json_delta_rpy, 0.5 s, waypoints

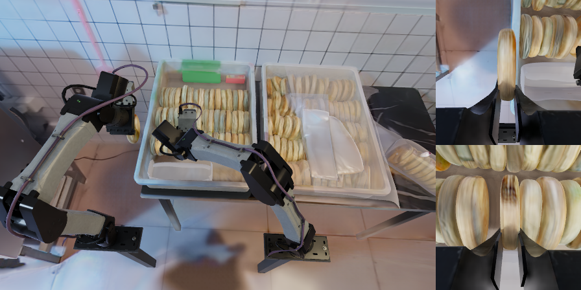R 327 69 80, 72 0 -70, 2 -100 2, 18. L 291 247 219, 52 0 -85, 1 -100 0, 17. Camera -159 -44 922, 51 1 -86, 4 -100 2

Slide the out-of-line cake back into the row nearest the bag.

{"right": {"position": {"x": -0.5, "y": 0.1, "z": -0.2}, "grip": 0.37}, "left": {"position": {"x": -0.1, "y": 0.0, "z": 0.2}, "grip": 0.16}}
